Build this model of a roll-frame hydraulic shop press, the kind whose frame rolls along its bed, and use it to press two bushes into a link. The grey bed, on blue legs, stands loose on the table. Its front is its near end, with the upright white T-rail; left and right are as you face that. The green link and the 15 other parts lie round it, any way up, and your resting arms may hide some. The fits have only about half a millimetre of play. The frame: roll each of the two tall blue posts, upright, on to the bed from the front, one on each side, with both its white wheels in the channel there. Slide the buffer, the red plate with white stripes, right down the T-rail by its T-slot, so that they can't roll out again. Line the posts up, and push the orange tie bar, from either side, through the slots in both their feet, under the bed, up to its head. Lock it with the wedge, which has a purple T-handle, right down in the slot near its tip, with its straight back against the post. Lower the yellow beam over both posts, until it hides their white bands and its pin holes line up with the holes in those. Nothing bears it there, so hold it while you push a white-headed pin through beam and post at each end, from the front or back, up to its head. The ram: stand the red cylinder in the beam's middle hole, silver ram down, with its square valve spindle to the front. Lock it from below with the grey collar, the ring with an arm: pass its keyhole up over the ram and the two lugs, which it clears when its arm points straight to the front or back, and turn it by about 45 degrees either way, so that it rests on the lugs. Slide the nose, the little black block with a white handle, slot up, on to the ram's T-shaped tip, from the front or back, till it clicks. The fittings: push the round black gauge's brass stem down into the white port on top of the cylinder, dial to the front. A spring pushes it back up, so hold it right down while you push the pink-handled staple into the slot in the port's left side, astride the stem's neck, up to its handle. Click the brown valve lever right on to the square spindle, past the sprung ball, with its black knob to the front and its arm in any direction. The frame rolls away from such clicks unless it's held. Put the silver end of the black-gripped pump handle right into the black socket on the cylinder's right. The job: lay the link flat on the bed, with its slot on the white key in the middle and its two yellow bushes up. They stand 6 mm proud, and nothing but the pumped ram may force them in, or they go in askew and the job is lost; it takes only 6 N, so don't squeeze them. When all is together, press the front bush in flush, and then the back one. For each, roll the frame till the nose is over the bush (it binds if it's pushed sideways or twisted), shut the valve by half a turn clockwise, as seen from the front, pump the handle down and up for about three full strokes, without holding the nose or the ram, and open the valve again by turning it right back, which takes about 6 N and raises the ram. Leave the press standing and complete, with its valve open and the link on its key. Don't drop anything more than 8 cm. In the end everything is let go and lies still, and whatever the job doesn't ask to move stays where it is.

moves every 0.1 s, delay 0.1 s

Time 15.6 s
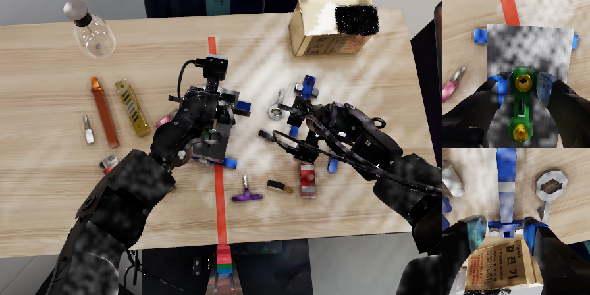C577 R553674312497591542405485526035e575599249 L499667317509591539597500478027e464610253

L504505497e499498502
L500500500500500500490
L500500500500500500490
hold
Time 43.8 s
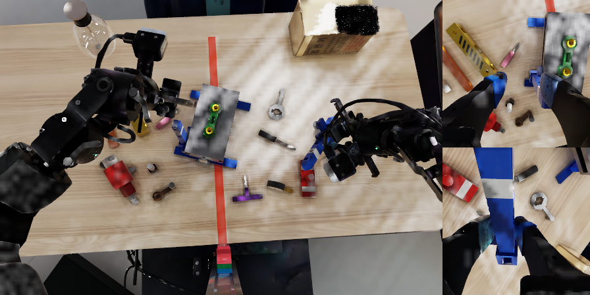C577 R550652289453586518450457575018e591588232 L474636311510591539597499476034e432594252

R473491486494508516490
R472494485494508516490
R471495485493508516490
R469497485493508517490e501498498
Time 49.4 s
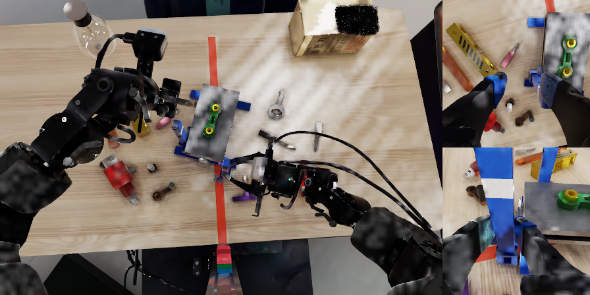C577 R502665279407528523524497597018e571613235 L474636311510591539597499476034e432594252

R501500507
R501500507
R502499507
R502500508
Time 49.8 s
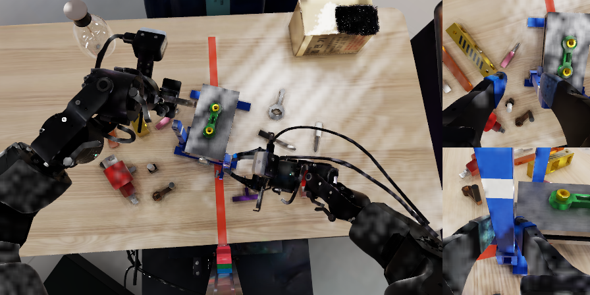C577 R503665281407528524524497597018e570613236 L474636311510591539597499476034e432594252

R502500507
R501500506
R501499507
R502499508
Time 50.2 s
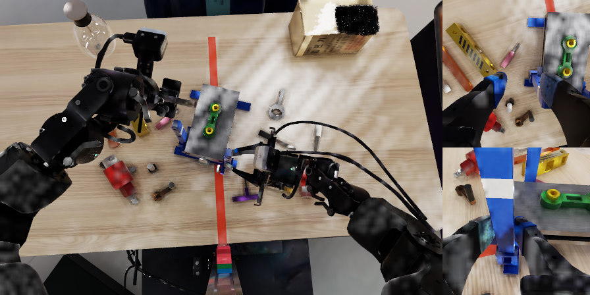C577 R504665285407528524524496597018e569613238 L474636311510591539597499476034e432594252

R501500506
R501500506
R501500505
R501499506
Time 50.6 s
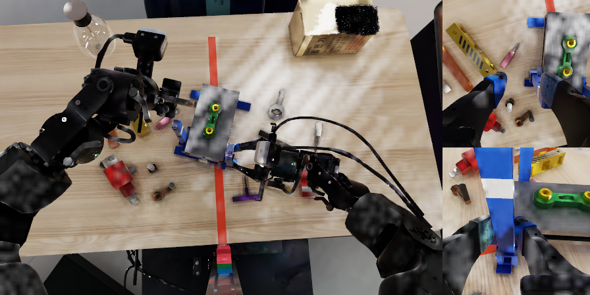C577 R504665287407528524524496597018e568613239 L474636311510591539597499476034e432594252

R501500506
R502500507
R502500508
R502500510
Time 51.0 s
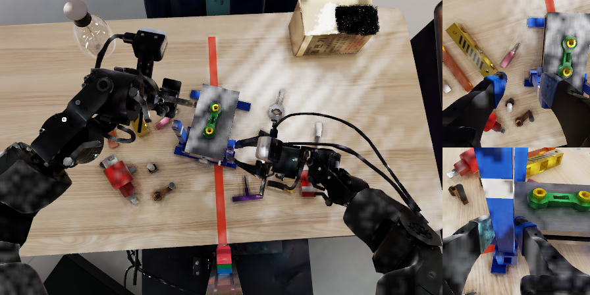C577 R505665288407528523524497597018e567613241 L474636311510591539597499476034e432594252

R502500509
R501500505
R500500502
hold
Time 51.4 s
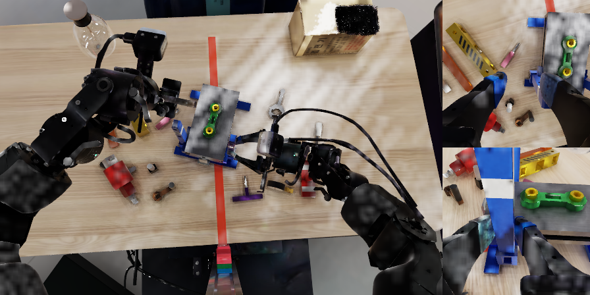C577 R505665291407528524524497597018e565613242 L474636311510591539597499476034e432594252

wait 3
R500500501501500499515
R500500501501500499515
R500500501500500499513
R501501498
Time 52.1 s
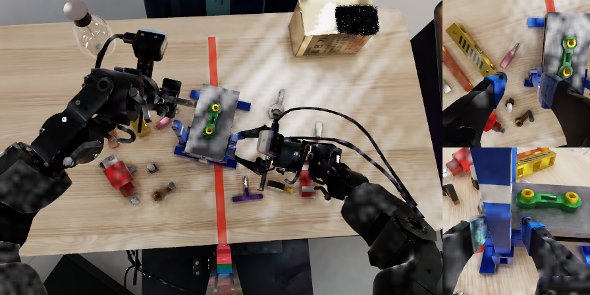C577 R505665292407528525525495597031e565613243 L474636311510591539597499476034e432594252

R500501498
R500501498
hold
R515497495
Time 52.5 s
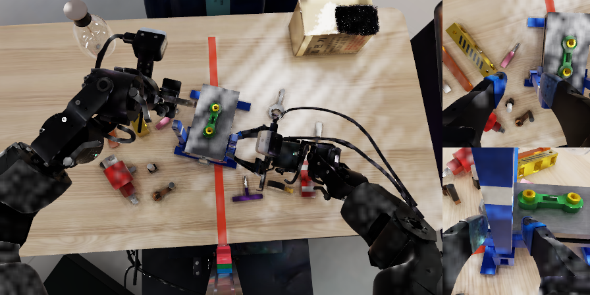C577 R505665291407528524524495597032e566612242 L474636311510591539597499476034e432594252

R529493491
R525495493
R521490491499503500500
R521482488499505500500
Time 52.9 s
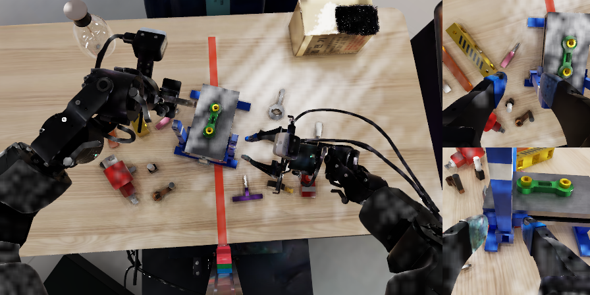C577 R513663289408530525525496597032e572610239 L474636311510591539597499476034e432594252

R527482488499506499500
R529484486499508498500
R530486484499510498500e527474478
R531487481498510498500e525471479
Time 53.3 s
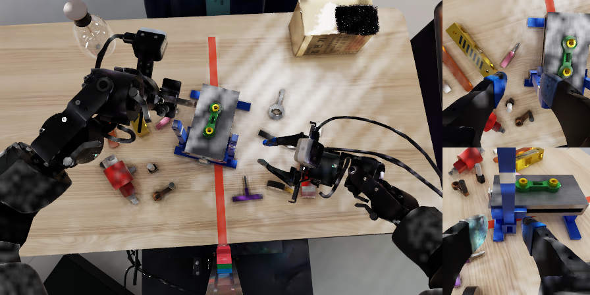C577 R523655286411530534535497594032e582604232 L474636311510591539597499476034e432594252

R532496479497509497500
R532502479497510497500
R532505480498511498500
R531511481498511498500
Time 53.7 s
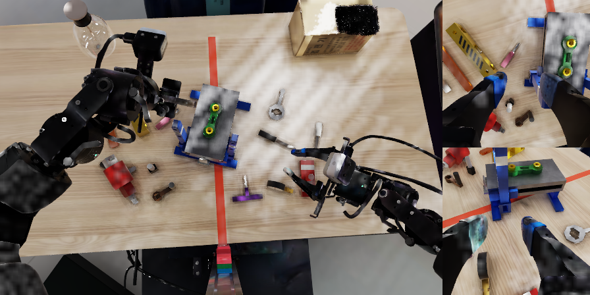C577 R536653280418534546548497588032e590595225 L474636311510591539597499476034e432594252

R530519482497510498500
R528521482497509498500
R528526483497509498500
R525528485498509498500
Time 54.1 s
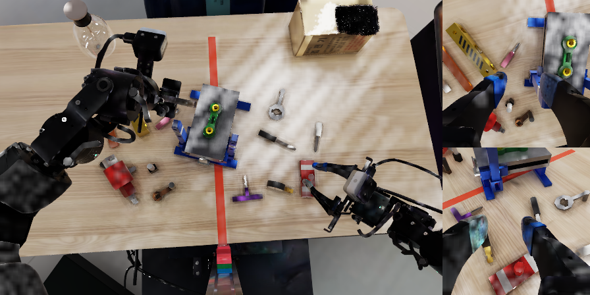C577 R547659275425536556559497581032e591593221 L474636311510591539597499476034e432594252

R521528486498508498500
R512519490498505499500
R510516493499504500500
R509515495500504500500
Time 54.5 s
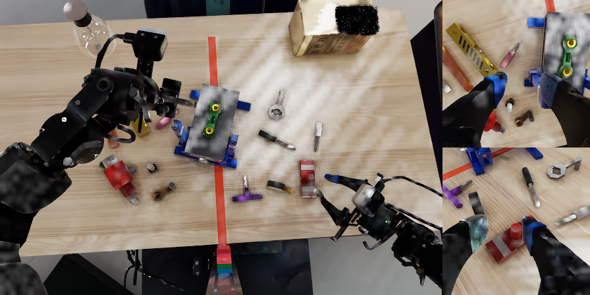C577 R555667271431538562566497575032e589597219 L474636311510591539597499476034e432594252

R508517493499504499500
R506513494
R505510495499502500500
R505509497
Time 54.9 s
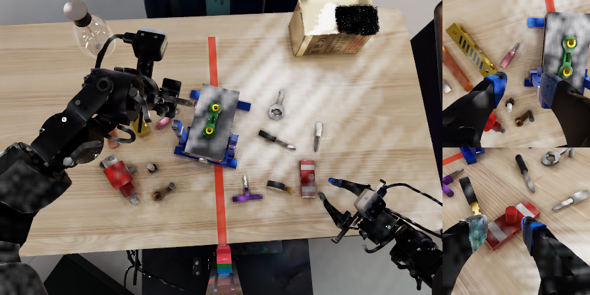C577 R558672270435539565570497572032e587601219 L474636311510591539597499476034e432594252

R503508497500502500500
R503508497
R502507497
R503507497499501500500
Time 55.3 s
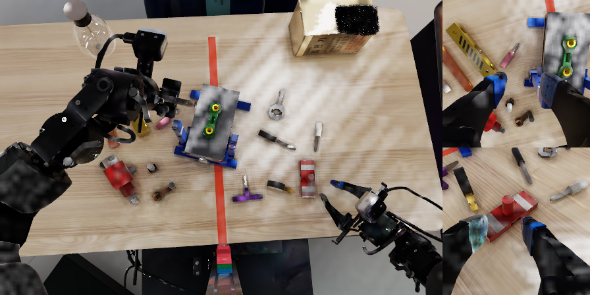C577 R560675269436539567571497570032e585604219 L474636311510591539597499476034e432594252

R501504498
hold
hold
hold
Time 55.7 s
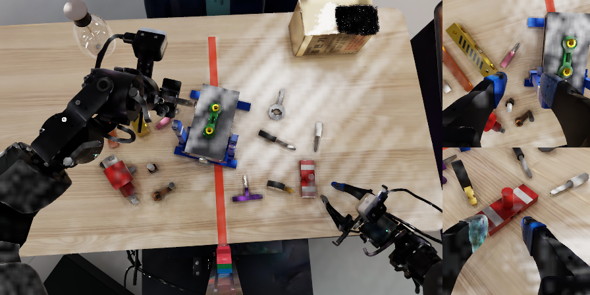C577 R561676268437540566572497570032e584605219 L474636311510591539597499476034e432594252

hold
R493505506
R488508512500501502500
R487507513
R490507511
R493506510
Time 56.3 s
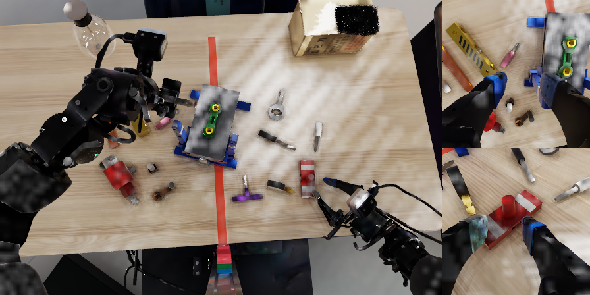C577 R557678272437538567572499569032e581608221 L474636311510591539597499476034e432594252

R493505509
R495503506
R495503505
R496503505
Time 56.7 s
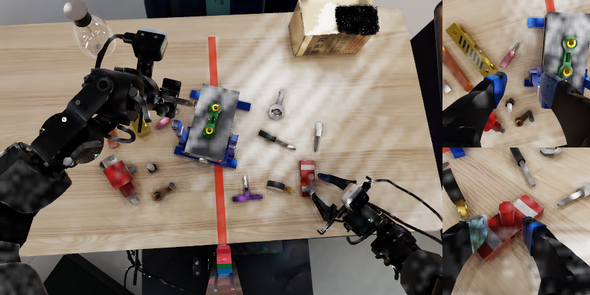C577 R554680274437538567572499569032e579610222 L474636311510591539597499476034e432594252

R495503506
R495504506
R496503505
R498502503
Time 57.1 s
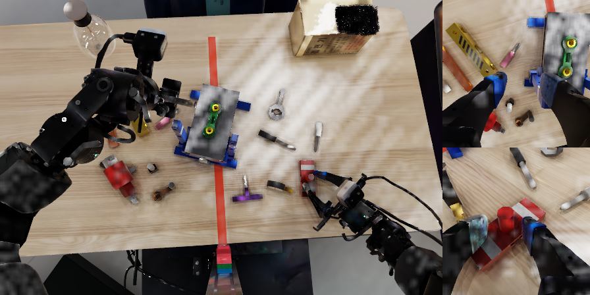C577 R552681276436538567572499569032e578611223 L474636311510591539597499476034e432594252

hold
R500501500499500500468
R500500500499500500468
R500500501500500500482
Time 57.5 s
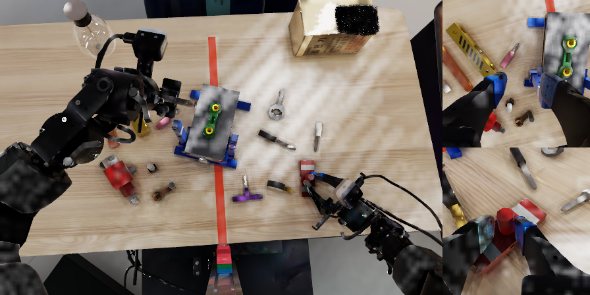C577 R552681276437538567573499569014e577612224 L474636311510591539597499476034e432594252

R501501500500500500488
R501500501500500500488
R500500500500500500488
hold
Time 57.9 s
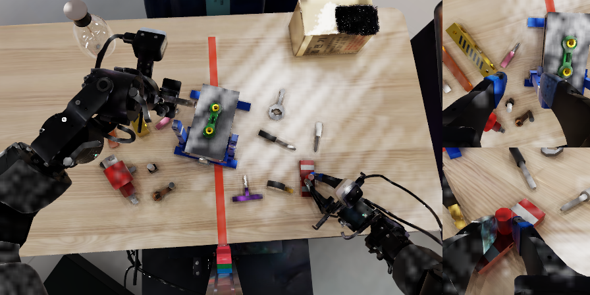C577 R552681277437538567573499569014e579610223 L474636311510591539597499476034e431594251

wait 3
R498490498501499499490 L487508498500495500500
R497479496502497497490 L474515497500489500500
R497474495503497497490 L467520495499487501500
R496476494505496495490 L468523494498487501500
R492480491506494493490 L470525494499488501500
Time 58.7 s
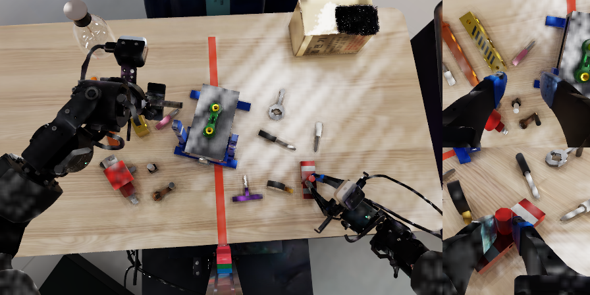C577 R551675275436540566569494572014e584605221 L466641310505591541599500489034e429595248

R490482489507493492490 L470526494498488501500
R489484489507493491490 L470528493498488501500
R488485489506493491490 L470529494499488501500e499517484
R488485491506493492490 L471530493498488500500e501518484
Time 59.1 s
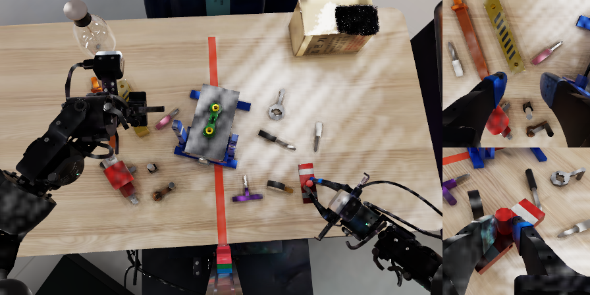C577 R547668271435542564560476576014e589597219 L453651309496591541600501507034e427599242

R488486492507492492490 L474533492497488500500
R488488492507492491490 L477534492498490500500
R488488492506493492490 L479532493498490500500
R487488493506493492490 L479533493498490500500
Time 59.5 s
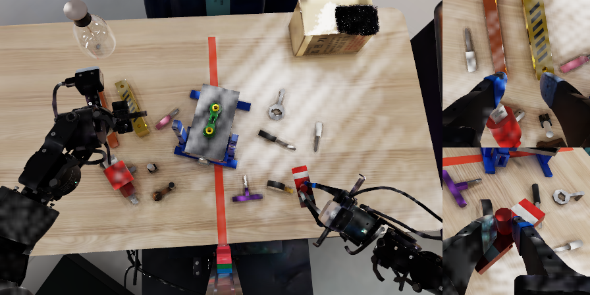C577 R544664269434543561549463579014e591592218 L443661307490591540598502520034e427604238

R486489494507493491490 L480533495499491499500
R486489495507493492490 L481533494498491499500
R483489496508491490490 L489521494498494500500e510512496
R480488496509490488490 L499509497e507509496
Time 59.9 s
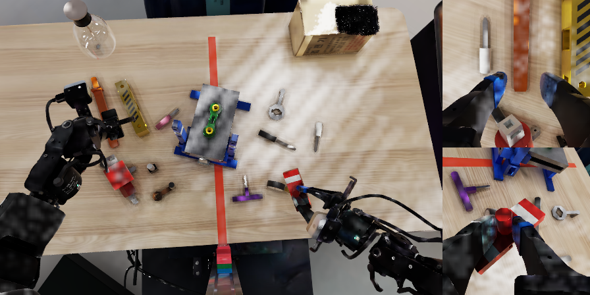C577 R539661266434547559535450579014e593589218 L434672305484591537595503532034e429607237

R477487499511489488490 L506504498
R477488501511489488490 L504502499
R477490503511490488490e499504497 L502502498
R475491504511489488490e498507497 L502501499
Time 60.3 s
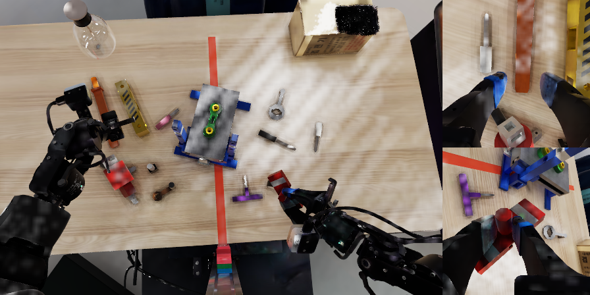C577 R530658264435552555507432573014e593588219 L434673305485592537594502533034e431609236

R473493506510490488490
R472494505509490488490
R471493510511489489490
R470494511511489489490
